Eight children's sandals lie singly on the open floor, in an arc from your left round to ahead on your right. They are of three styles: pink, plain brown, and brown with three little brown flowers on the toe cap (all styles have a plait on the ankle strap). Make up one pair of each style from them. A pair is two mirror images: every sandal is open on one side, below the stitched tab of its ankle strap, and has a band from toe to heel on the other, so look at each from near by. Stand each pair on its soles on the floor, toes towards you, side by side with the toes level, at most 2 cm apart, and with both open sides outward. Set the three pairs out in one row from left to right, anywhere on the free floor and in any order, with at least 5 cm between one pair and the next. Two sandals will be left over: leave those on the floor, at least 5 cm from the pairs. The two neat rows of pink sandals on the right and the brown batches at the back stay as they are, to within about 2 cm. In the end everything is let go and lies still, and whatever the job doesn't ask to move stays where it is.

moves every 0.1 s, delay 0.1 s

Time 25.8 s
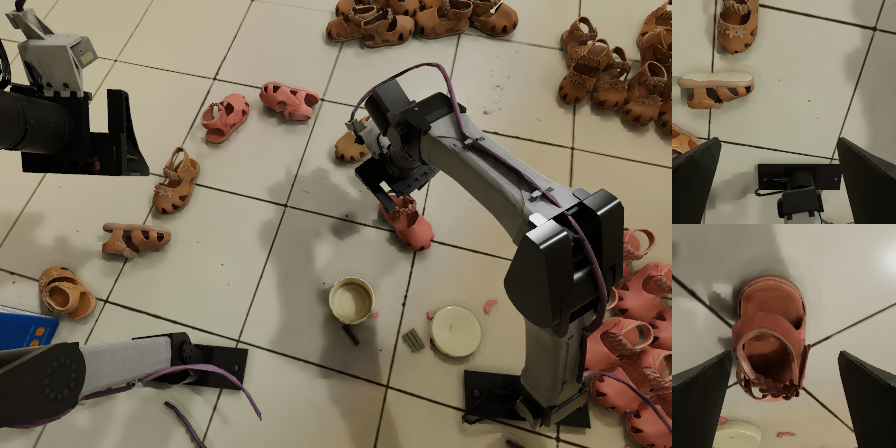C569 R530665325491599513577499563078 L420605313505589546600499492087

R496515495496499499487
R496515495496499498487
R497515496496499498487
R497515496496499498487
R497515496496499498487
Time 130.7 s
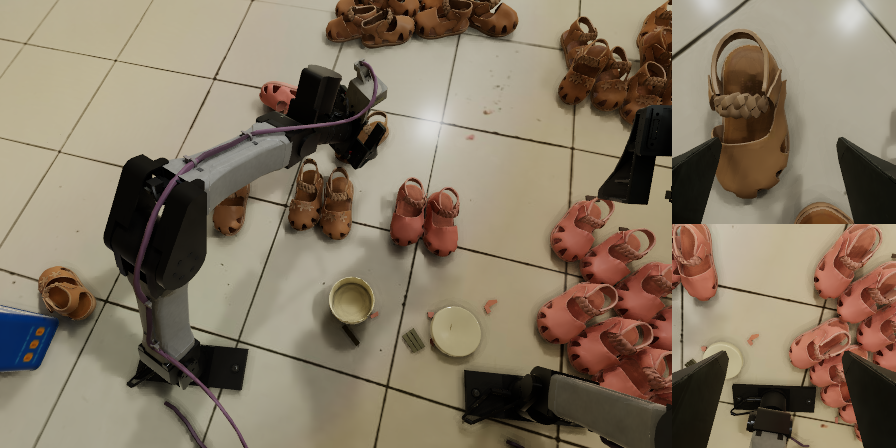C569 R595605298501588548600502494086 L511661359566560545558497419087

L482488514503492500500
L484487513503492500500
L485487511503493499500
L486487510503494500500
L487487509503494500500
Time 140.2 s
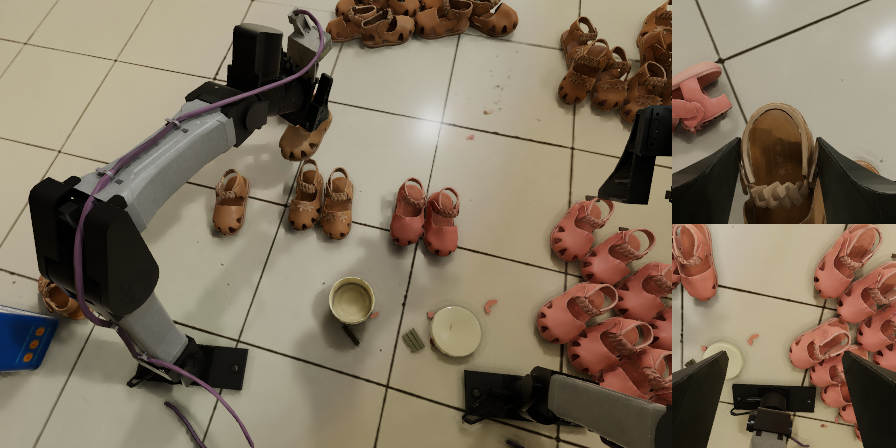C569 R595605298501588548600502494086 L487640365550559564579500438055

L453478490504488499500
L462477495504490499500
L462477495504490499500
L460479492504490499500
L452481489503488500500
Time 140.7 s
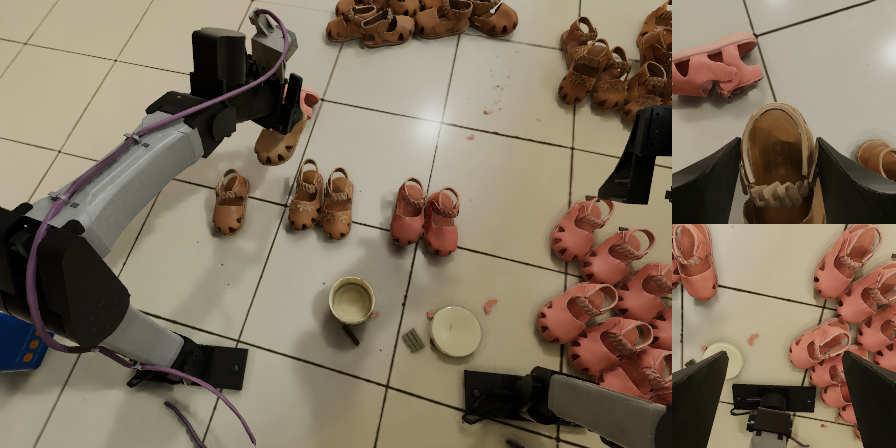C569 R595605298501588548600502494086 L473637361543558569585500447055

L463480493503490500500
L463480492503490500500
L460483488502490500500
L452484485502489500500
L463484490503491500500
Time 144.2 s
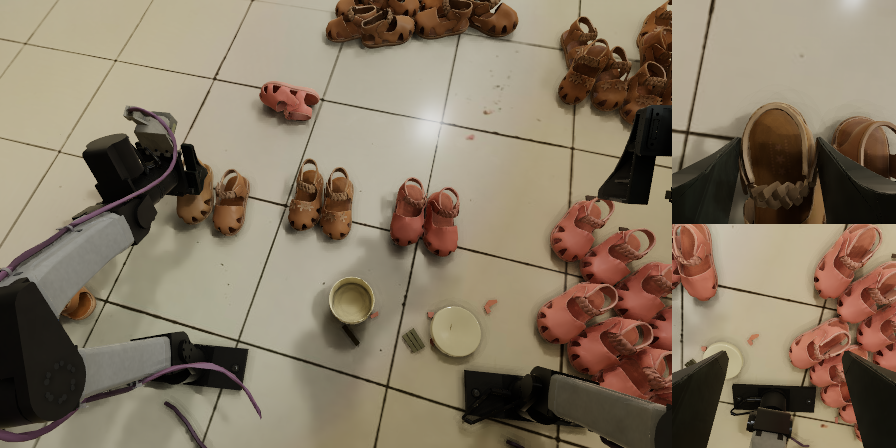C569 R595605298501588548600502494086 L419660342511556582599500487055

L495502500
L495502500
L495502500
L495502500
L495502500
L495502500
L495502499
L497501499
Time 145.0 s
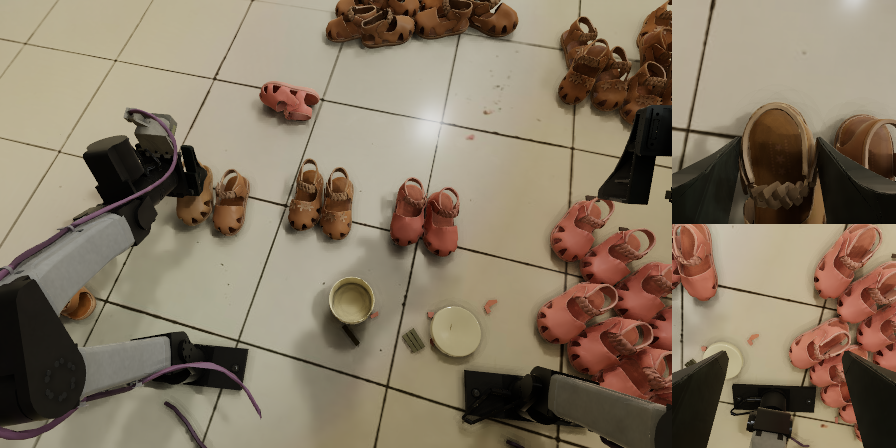C569 R595605298501588548600502494086 L418660342510556582599501487055

hold
hold
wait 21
L504501498499506500500
L508503495498512500500
L512503493498517500500
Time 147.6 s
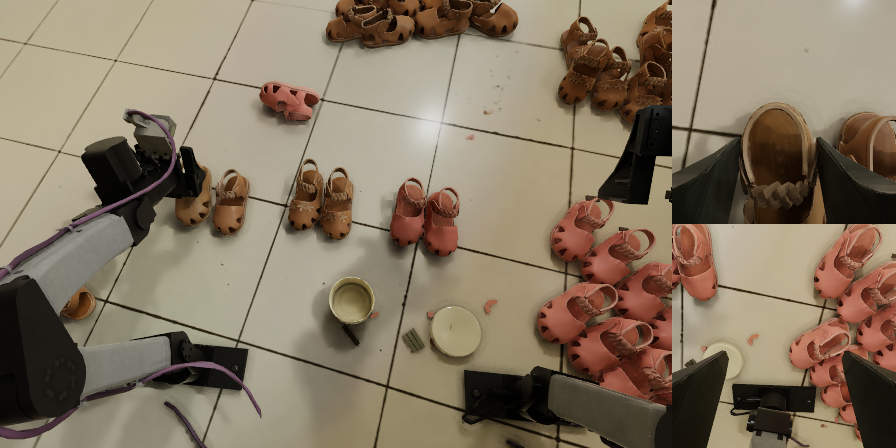C569 R595605298501588548600502494086 L418661342512556582599501485055

L515503494498520500500
L512501498499516500500
L508499502501510500500
L504498505502505500500
L502500505502503500500
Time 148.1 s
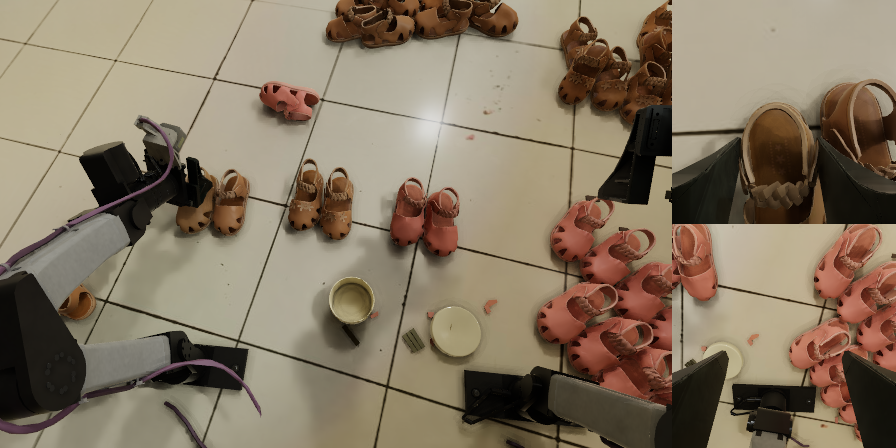C569 R595605298501588548600502494086 L421664338526559577595499469055

L501503505
L501506503
L501506501
L501505499
L501504499498501499514
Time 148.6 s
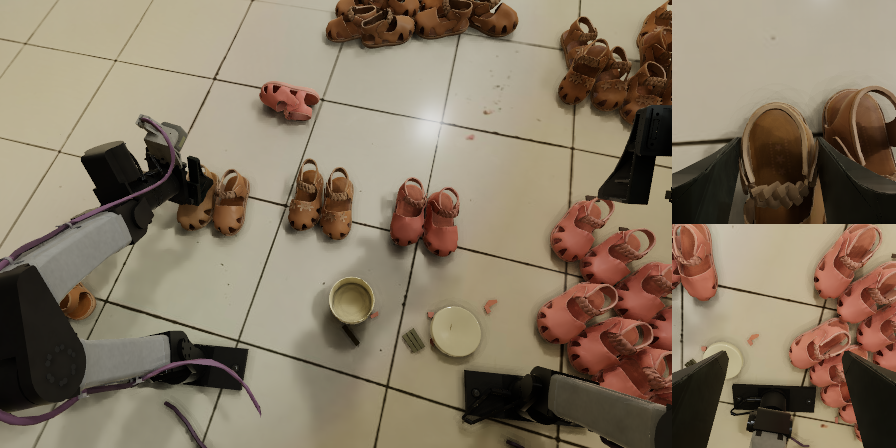C569 R595605298501588548600502494086 L421664340527557578595500467055

L501504499499501500514
L501503499499501500509
L501503499
L501503499
L501503499
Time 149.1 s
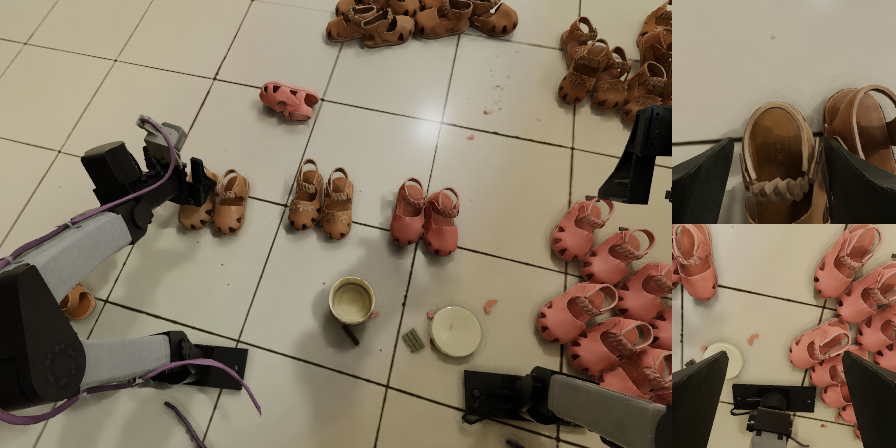C569 R595605298501588548600502494086 L421664340527557578594501467068

L501503499
L501503499
L499492492
L496481485
R490511501 L493466483
R480522503498501499500 L492454485506500501500
R472529500497502499500 L493453488506501501500
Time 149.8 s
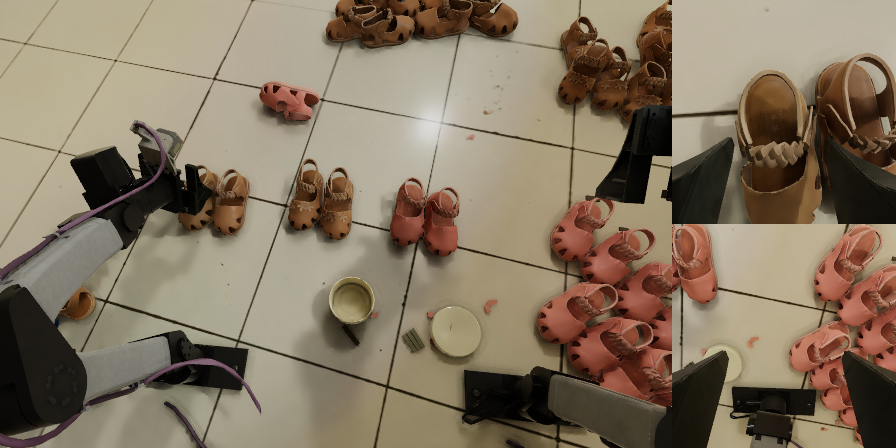C569 R594608299501587548600502495086 L420662333527562574595497468068

R472529498498505498500 L504454494503501500500
R474529496499507498500 L516455499501501499500
R476528495500507498500 L523458502499500498500
R477530495500507498494 L530470499496499497500
R477531495501507497494 L533482495493496497500
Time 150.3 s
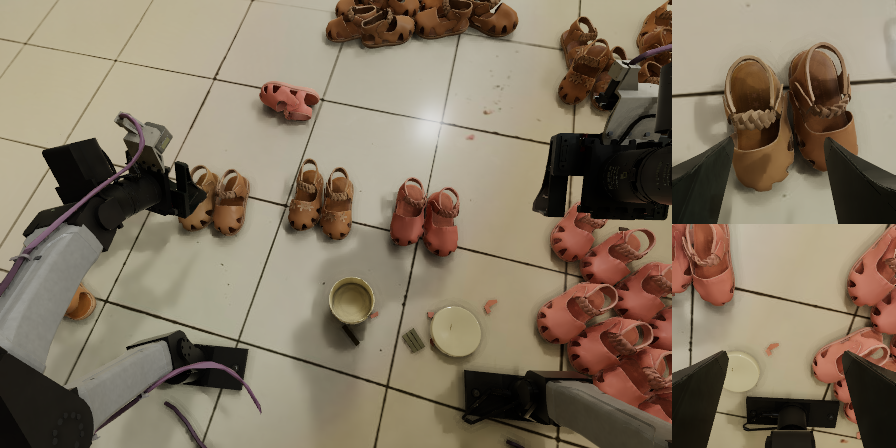C569 R580621300501589546600501496085 L424652327531566569594492466068

R478530494501507497487 L535490492491495497500
R478530493502508497487 L535492491491494498494
R479530493503508497487 L534491492492493499494
R479530493504508497487 L534493492492492500487
R480530492504507498487 L534494492492491501487
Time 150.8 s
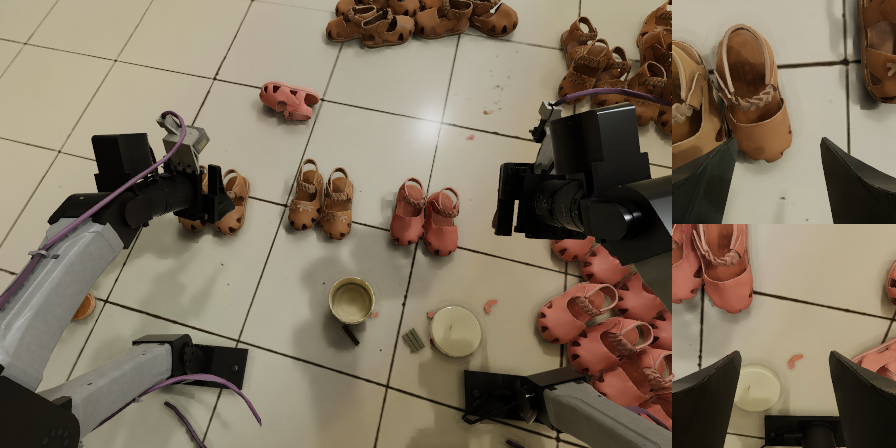C569 R569635299505588547600498494064 L440654320534576556593483467060

R481530491505507498487 L535495492492490502487
R481529490505507498487 L534497493492490502487
R481530489506507498487 L533499493493490504487
R482530489507507499487 L534500492494490505487
R483530488507507499487 L534499493495490505487
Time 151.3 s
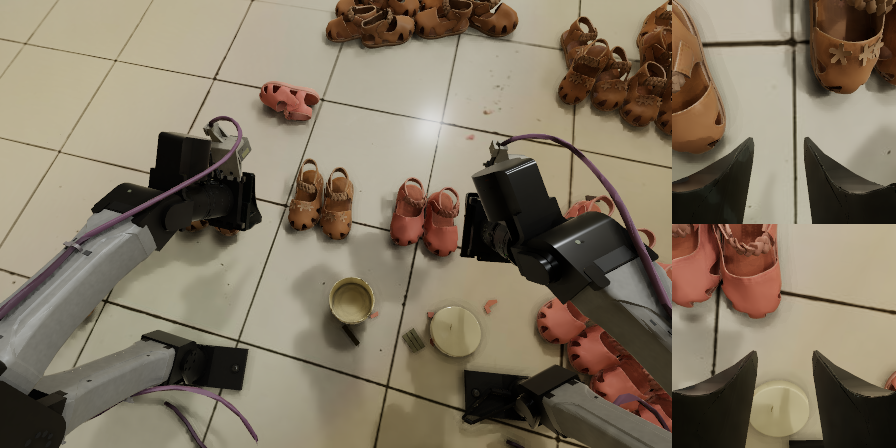C569 R557649295506586551600498492039 L456657313530585544594481472035

R484529487508507499487 L535499494497489506487
R484529486509507500487 L536499494498489506487
R485529485509507500487 L536499494499489507488
R494517491507507500488 L536499495501489507490
R501506497505506499490 L536498496503490507492
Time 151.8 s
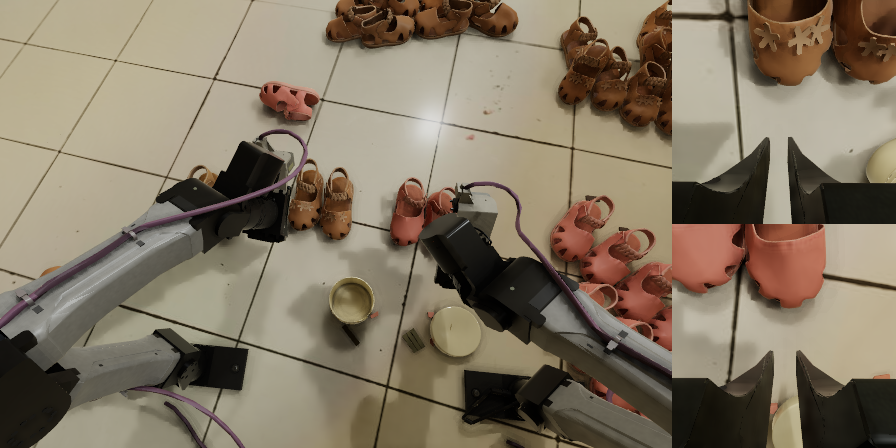C569 R548663289506582558600499490014 L471661306520591536596488477011

R504500502504505499492 L534498496504490506495
R504499502503504499495 L524495500505491504500
R504500501502503499500 L520495501506492503500
R503500501502502499500 L519494501507493503500
R503500501502502499500 L520495500506494503500
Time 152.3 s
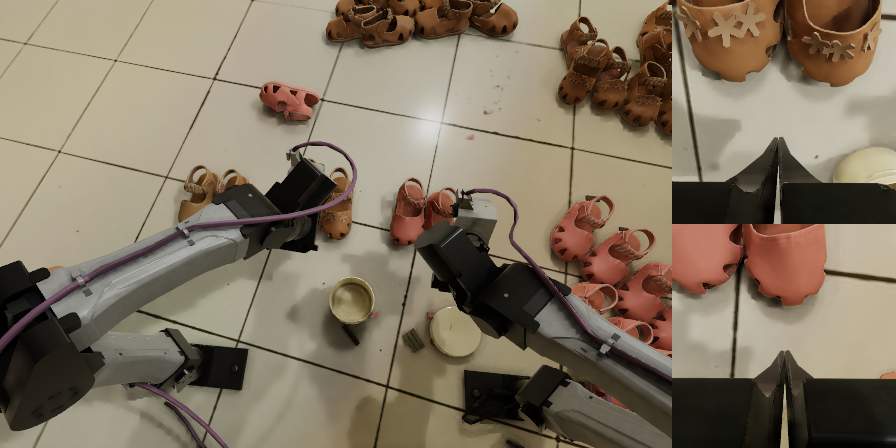C569 R548663288508580559599500487000 L482663302512593536598495481000

R503500501502502498500 L517495500506495503500
R503500501502502498500 L514493502506495502500
R503500501502502499500 L513493502506496502500
R503500501 L513492503506496501500
R503500500 L512493503505496501500
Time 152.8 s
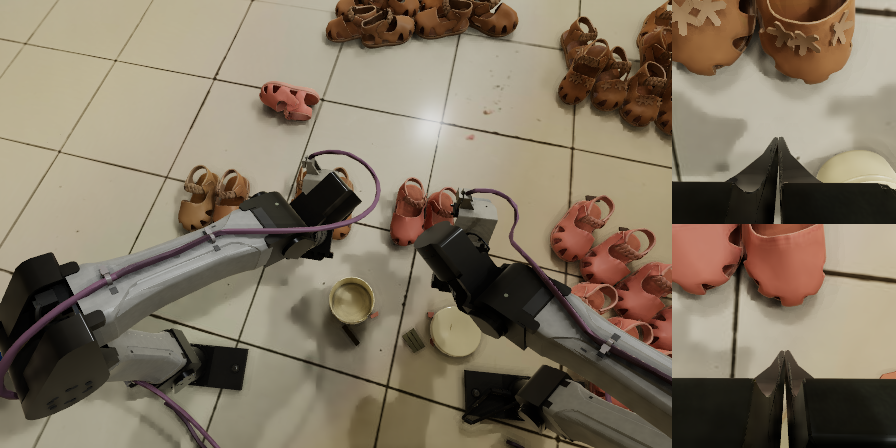C569 R548663289508580559599500486000 L487665300508592537598499483000

R503500500 L512493503505496501500
R503500500 L512493503505497501500
R503500500 L509492503505497501500
R503500500 L507492504505497501500
R503500500 L506491505505497500500
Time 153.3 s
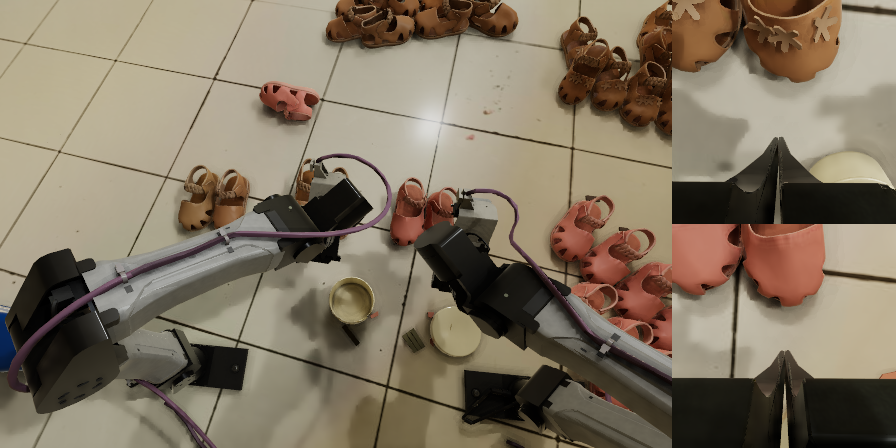C569 R548664289509580559599500486000 L490666299506592538599500484000

L506491506505498500500
L505491505505498500500
L506491505505498500500
L506491505505498500500
L506491505505498500500
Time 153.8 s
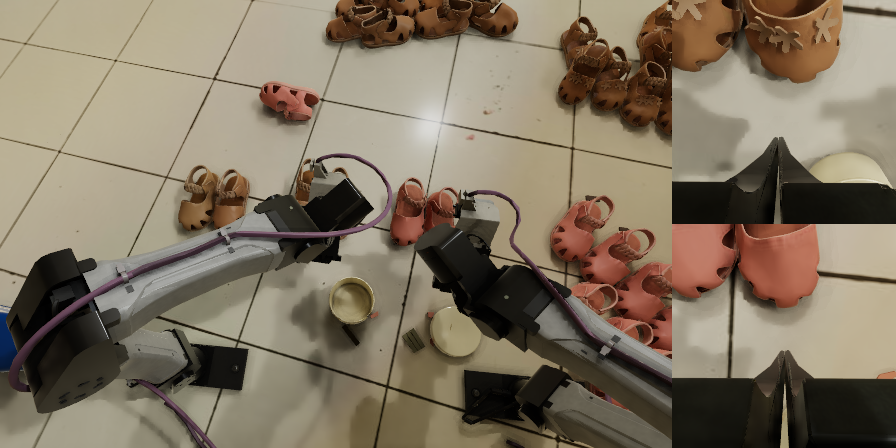C569 R549664289510579560599499485000 L490665299505592538599501485000

L506491505505499500500
L506491505505499500500
L506491505505499500500
L506491505505499500500
L506491505505499500500
L504493505504498500500
L501496503
L500499501
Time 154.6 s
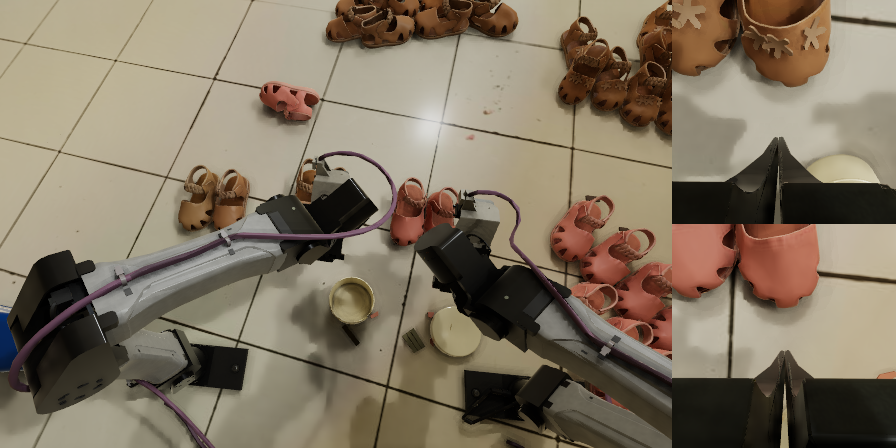C569 R549663289510579560599499485000 L491664300506591542599501485000

hold
hold
hold
R500511503 L504510501
R501522506 L507521502
R503528505 L508527502
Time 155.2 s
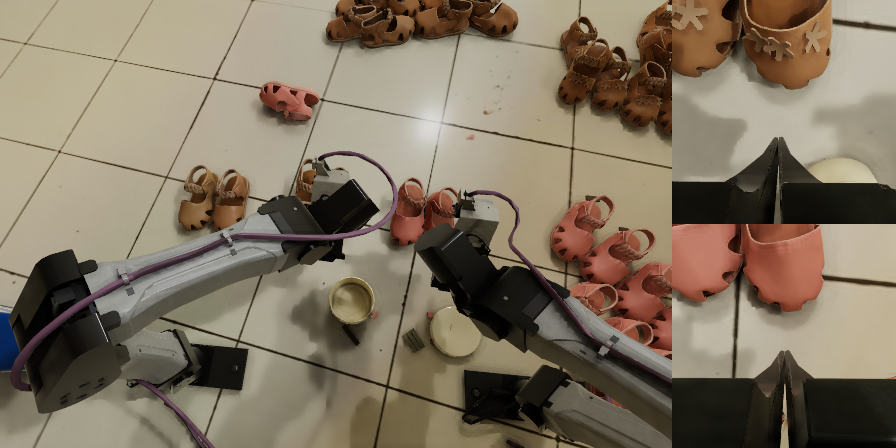C569 R548664290508578562599502485000 L492665300505590543599501486000

R506531502496499496500 L504529500
R507526501496499496500 L499527497
R507521501496499497500 L497524496498500502500
R507514504496499497500 L496517500
R507510508496499498500 L497512504
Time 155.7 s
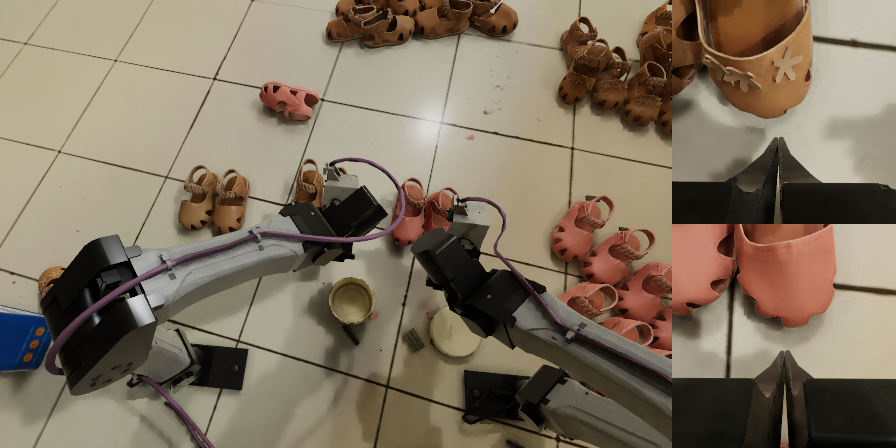C569 R548673292509577563599501485000 L496672302506590543599500486000

R506507509497499498500 L497509507
R504506509497499499500 L499505509
R502504507497498499500 L501501510
R502503508497498499500 L502499513
R501502510 L502500513
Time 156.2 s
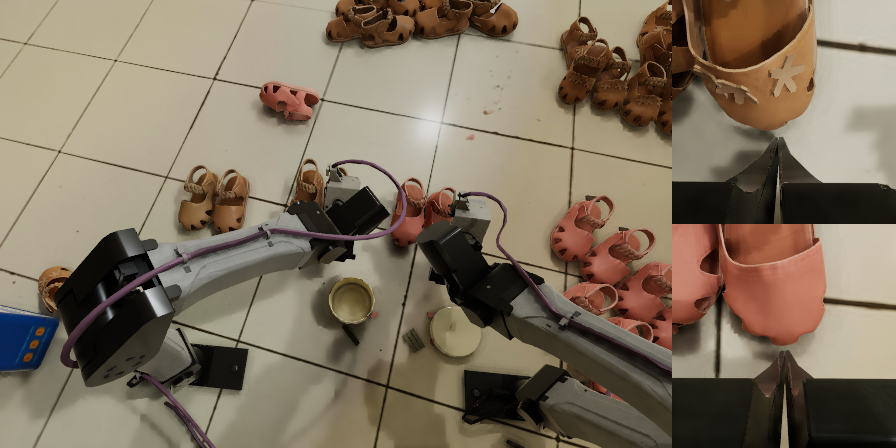C569 R550674294510578562599500484000 L496675303504591542599502486000

R500501511 L501501512
R499500511 L501500511
R497498510 L501500509
R497497510 L501500507
R497497509 L500500506
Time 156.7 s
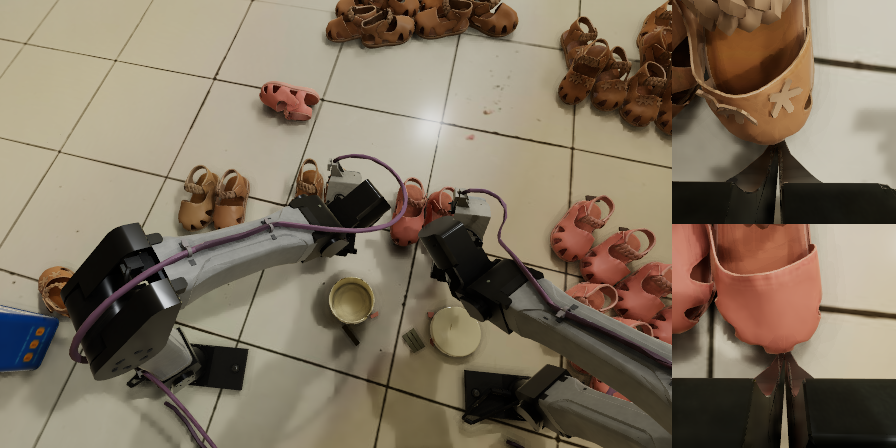C569 R551676295511579561599498485000 L496675305504590542599502486000

R497497508 L500500506
R497497508 L500500506
R497497508 L500500506
R497497508 L500500506
R497497508 L500500505
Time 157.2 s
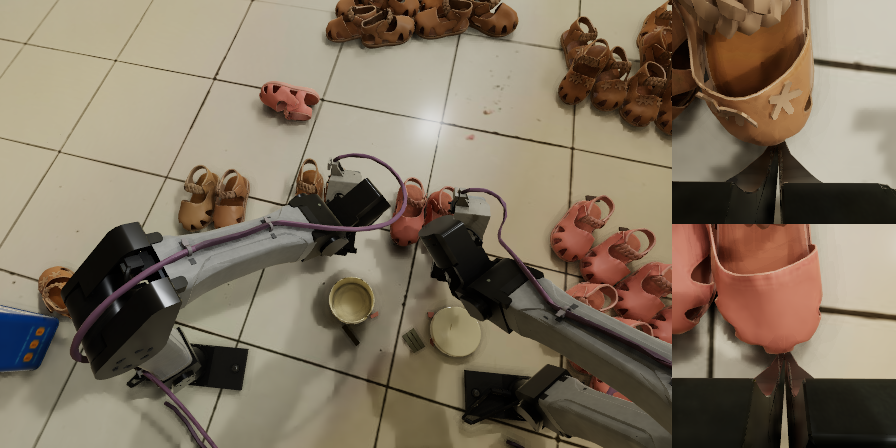C569 R551676295511579560599498485000 L496675306505591542599502486000

R497497508 L500500503
R497498506
R498499503
hold
hold
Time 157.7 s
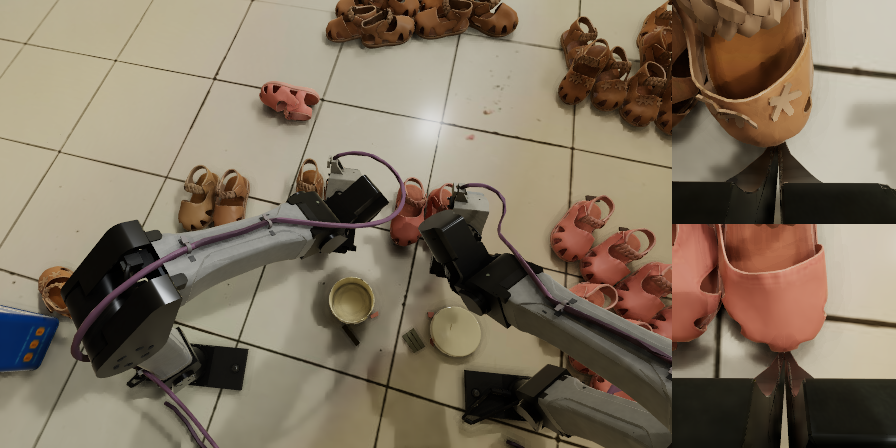C569 R551675297510579560599499486000 L496675306505591542599501485000

hold
R500500503 L501500503
R500500505 L501500506
R501500505 L501500507
R501500504 L501501506
R500500503 L500501504
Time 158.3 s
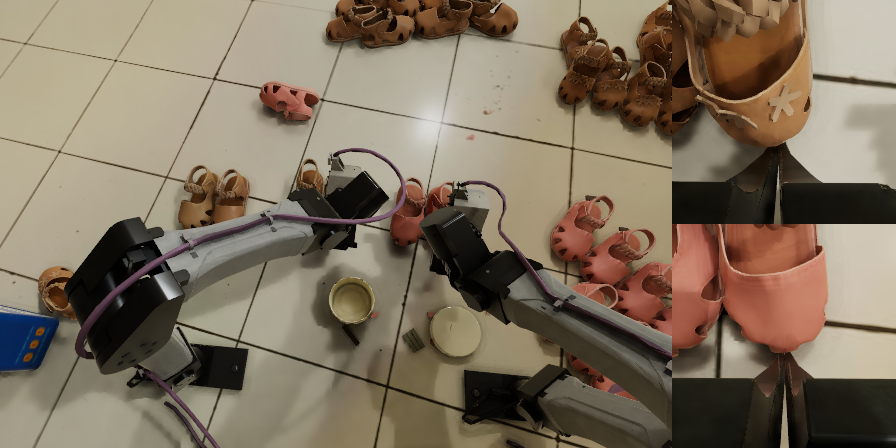C569 R551675298510579560599499486000 L497675308506591542599500485000

hold
hold
hold
R499496496 L499496495
R498492492 L498492491
R497478489 L497478488
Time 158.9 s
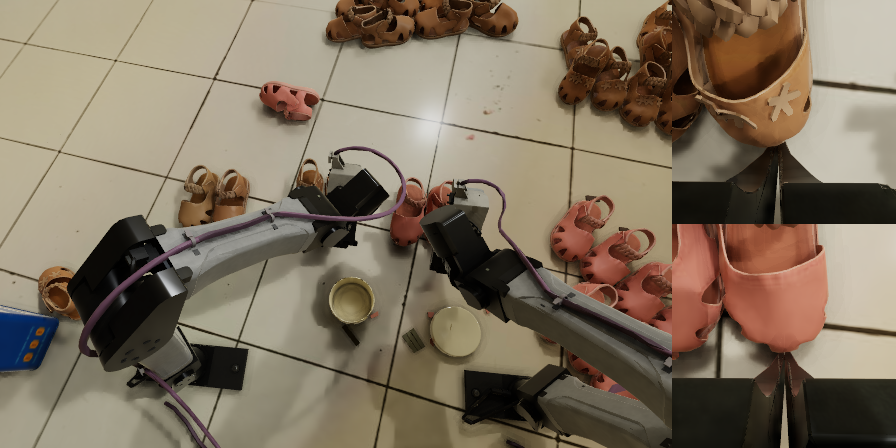C569 R551675298510580559599498486000 L497675309505591542599501485000

R496463489 L496464485
R505449503502501502500 L484451494501499498500
R518444514500501502500 L474444504502498496500
R528445517497500501540 L462445506502498496540
R532447513495496501540 L455449506500499496540
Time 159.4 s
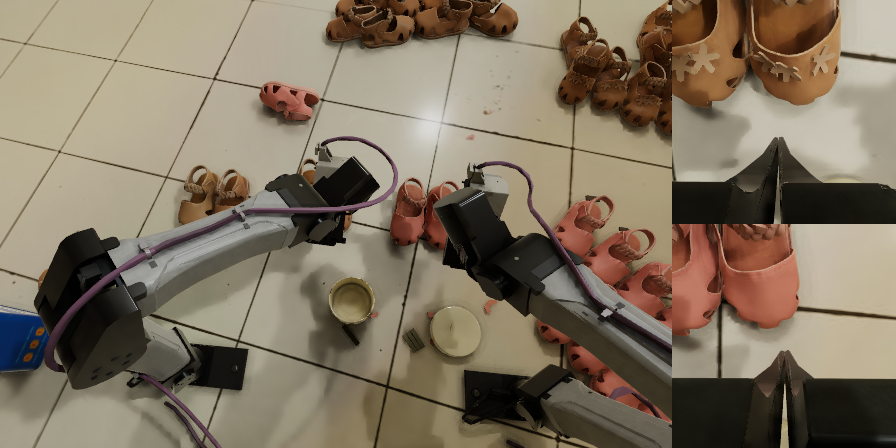C569 R556660298513582555599496483007 L489663307501592539599504488008

R531447508495494502540 L454451501499501496540
R531446506496492502540 L454453498499502496540
R530446503497492503540 L456453498500503496540
R530447501498491503521 L456453498501504496520
R531449497498491503505 L456454498501504496505
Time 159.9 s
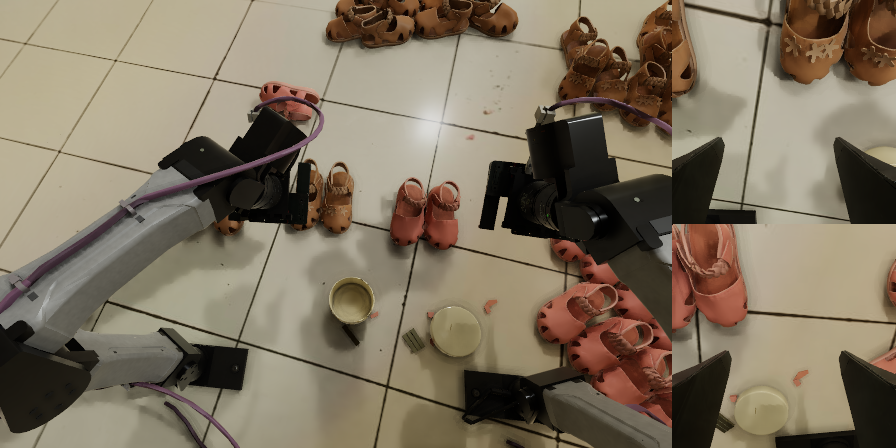C569 R572637302512587548599496483084 L467645311501593538600502493084

R531451496498491503500 L456454498501504497500
R530454495498491503500 L456454498502505497500
R530455494499490503500 L457455499503505497500
R530455492500490504500 L457455498503505497500
R531455491502490504500 L458455499504506497500
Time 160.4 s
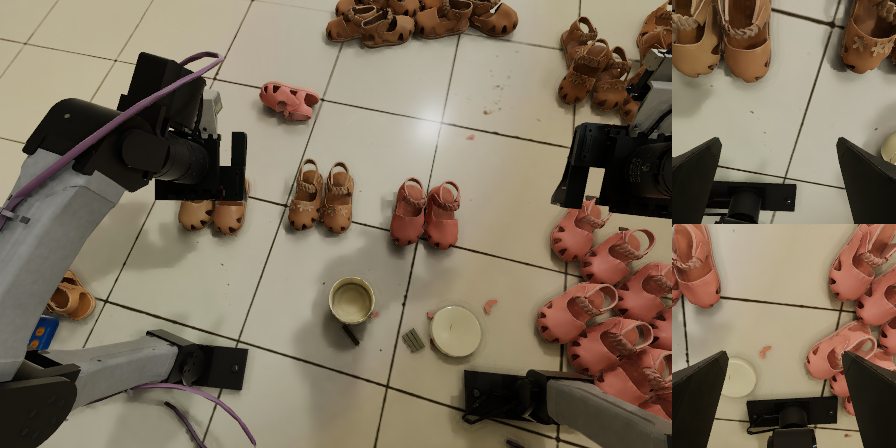C569 R589615300508588547599499486086 L446628313501592538600500497087

R517472495502490503500 L464460498504506497500
R503489499501491502500 L470466497504507497500
R493501499499492502500 L477473495502507498500
R494503498498496502500 L488483496501507498500
R495502497498497502500 L492488496500506498500
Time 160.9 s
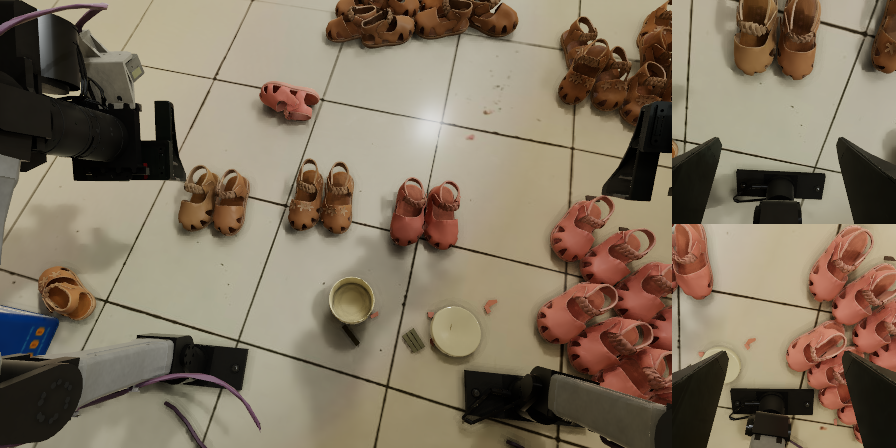C569 R596605299503587549600500492086 L429612315502590544600500497087

R495502497498498502500 L492490494500505498500
R495502498 L491489494500504498500
R495502497 L494490494501504498500
R495502497 L497492495500504498500
R495502497 L499494495499503498500
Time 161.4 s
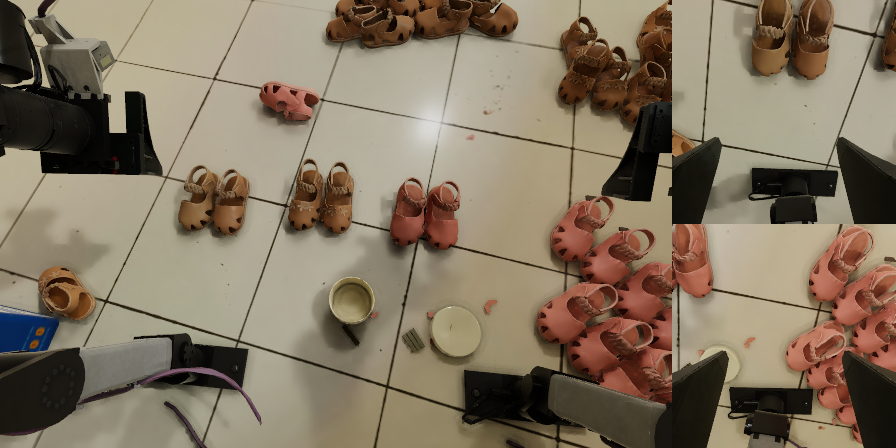C569 R596605299503587549600500493086 L423608314502589546600500495087

R495502497 L499495495499503498500
R495502497 L499496495500502498500
R496502498 L499495494500502497500
R497501499 L500495494500502497500
R498501499 L503496495499503497500
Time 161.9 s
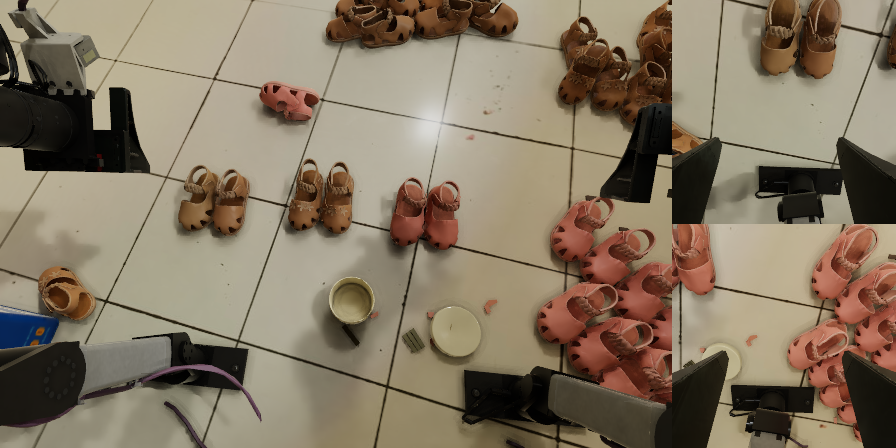C569 R596605299502587548600501494086 L419605314502589546600500495087

R498501499 L506499495499503497500
L507501496499503497500
L507501495499502497500
L506501495499502498500
L506501495499502498500
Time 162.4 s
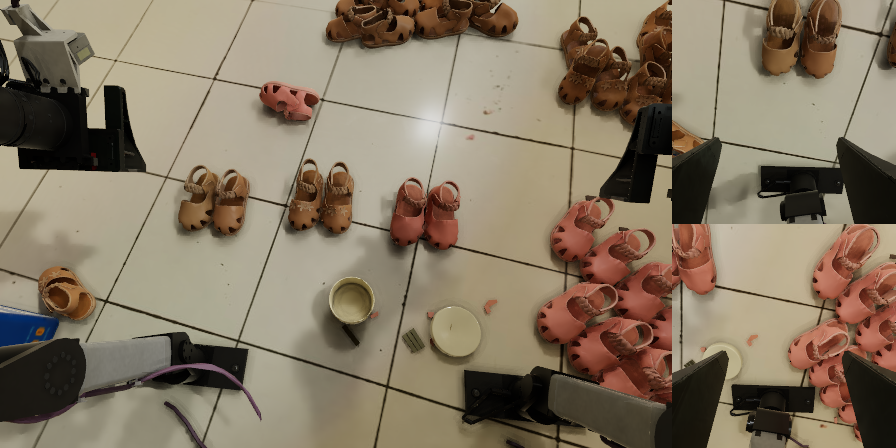C569 R595605299501588548600502494086 L419605314503589546600500494087

L506501495499501498500
L506501495499501497500
L506501495499501497500
L506501495499501497500
L506501495499501497500
L507501495499501497500
L506501495
L505501495
L504501495
L504501495
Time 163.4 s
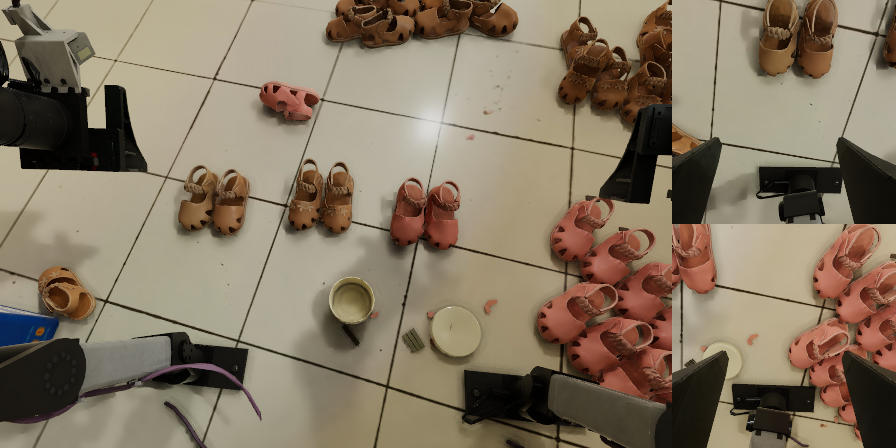C569 R595605298501588548600502494086 L419605314504589546600499493087

L503501496
L503501496
L503501496
L503501496
L503501496
L502501496
L502500497
L502500497
L502500498
